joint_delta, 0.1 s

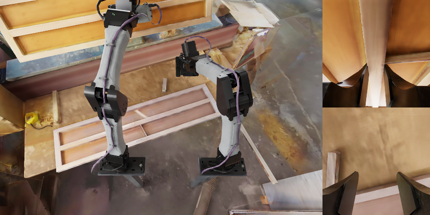R joints 19 118 89 -24 7 13, 482 -76 85, 61 8 -79, 7 -100 -4, 65. L joints -10 112 134 -51 -26 77, 517 248 412, 85 30 -44, -42 -14 -90, 24. Camera -157 48 856, 48 0 -88, 1 -100 0

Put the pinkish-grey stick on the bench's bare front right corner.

R557547594380575609506 L500500500500500500476
